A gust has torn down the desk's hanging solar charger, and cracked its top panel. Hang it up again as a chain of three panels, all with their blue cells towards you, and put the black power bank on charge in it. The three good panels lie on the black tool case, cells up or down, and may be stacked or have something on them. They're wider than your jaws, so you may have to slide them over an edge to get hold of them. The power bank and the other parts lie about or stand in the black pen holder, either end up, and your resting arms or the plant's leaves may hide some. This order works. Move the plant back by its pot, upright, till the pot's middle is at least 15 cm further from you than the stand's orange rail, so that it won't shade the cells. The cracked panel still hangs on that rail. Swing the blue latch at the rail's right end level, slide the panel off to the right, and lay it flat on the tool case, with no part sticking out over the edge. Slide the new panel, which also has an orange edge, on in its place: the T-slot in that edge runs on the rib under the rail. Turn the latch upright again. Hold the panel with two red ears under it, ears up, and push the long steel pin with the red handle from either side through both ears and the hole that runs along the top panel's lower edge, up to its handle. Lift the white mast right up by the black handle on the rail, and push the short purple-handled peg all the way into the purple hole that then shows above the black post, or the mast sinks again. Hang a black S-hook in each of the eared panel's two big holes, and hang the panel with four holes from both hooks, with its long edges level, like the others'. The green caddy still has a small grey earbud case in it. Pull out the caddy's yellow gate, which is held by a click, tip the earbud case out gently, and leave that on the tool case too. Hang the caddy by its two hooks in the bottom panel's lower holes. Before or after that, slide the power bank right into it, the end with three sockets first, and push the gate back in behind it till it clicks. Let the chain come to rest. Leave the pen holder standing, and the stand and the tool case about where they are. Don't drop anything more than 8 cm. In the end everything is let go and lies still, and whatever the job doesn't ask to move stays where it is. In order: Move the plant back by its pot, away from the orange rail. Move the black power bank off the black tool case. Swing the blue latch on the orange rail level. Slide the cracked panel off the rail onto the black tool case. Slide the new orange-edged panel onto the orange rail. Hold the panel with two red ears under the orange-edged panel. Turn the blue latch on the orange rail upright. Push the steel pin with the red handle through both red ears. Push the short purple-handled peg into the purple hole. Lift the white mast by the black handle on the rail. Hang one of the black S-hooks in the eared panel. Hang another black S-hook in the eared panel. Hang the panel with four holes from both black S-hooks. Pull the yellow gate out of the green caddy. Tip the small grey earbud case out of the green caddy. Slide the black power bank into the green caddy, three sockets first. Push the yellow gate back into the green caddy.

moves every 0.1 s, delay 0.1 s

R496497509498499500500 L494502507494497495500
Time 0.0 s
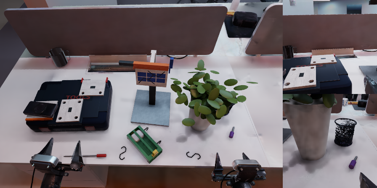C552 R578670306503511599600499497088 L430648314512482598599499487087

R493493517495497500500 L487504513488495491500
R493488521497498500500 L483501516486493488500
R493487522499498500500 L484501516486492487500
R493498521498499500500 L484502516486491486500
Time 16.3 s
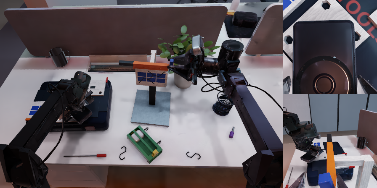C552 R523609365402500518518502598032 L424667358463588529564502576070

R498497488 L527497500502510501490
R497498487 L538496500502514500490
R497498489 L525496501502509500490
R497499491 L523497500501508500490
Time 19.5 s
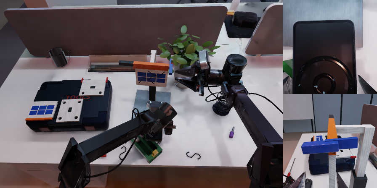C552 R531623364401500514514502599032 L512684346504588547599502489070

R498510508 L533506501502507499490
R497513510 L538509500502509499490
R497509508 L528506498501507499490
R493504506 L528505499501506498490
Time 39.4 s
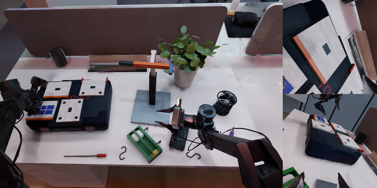C552 R512662343402500521519458589035 L384660378498564576539430560084

L494506487491513516500
L494507487490514516500
L493506488490514516500
L494507487490514515500
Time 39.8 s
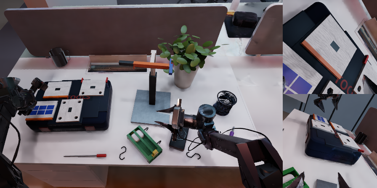C552 R512662343402500521519458589035 L382659375497570572562445556084

L494508487490515515500
L494507487490515514500
L494507487490515514500
L495507486490516513500
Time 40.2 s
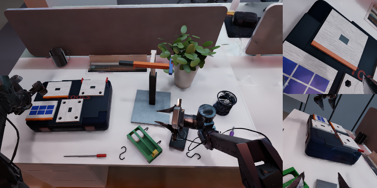C552 R512662343402500521519458589035 L380659372497575566580462546084

L494507486490516513500
L494508486490517513500
L495507487490517513500
L496507487491516511500
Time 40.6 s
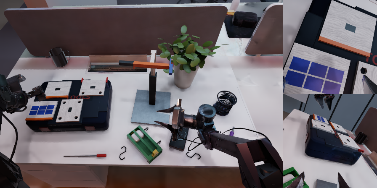C552 R512662343402500521519458589035 L378659369497580560593481530084

L496507488491514509500
L496506489492512507500
L497506489493512507500
L497506489493513507500
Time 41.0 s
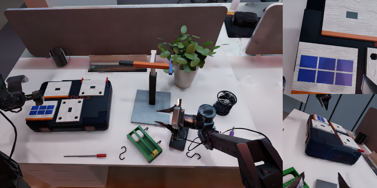C552 R512662343402500521519458589035 L377660366498583555599493514084

L497506490493511506500
L498506492494507503500
L500506494496503501500
L501505495497501500500
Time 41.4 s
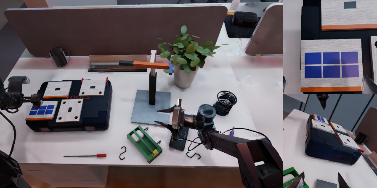C552 R512662343402500521519458589035 L376660365498585552600500503084

L501505496
L500505496
L500505496
L501504497
